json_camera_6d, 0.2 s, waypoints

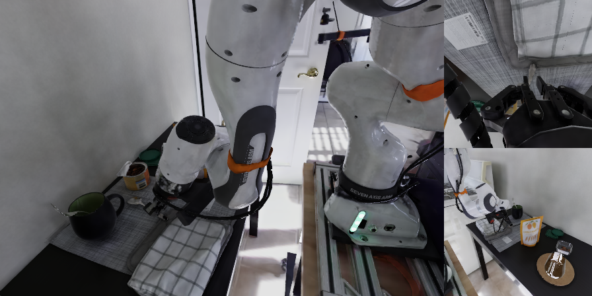R -177 172 656, -38 60 70, -55 46 -70, 24. Camera 534, -4 -84 -54
{"arm": {"position": [-0.177, 0.172, 0.656], "rotation": [0.744, 0.650, -0.153, -0.548, 0.463, -0.696], "gripper": 0.024}}

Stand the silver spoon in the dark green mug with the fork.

{"arm": {"position": [-0.188, 0.182, 0.668], "rotation": [0.745, 0.650, -0.149, -0.545, 0.466, -0.697], "gripper": 0.025}}
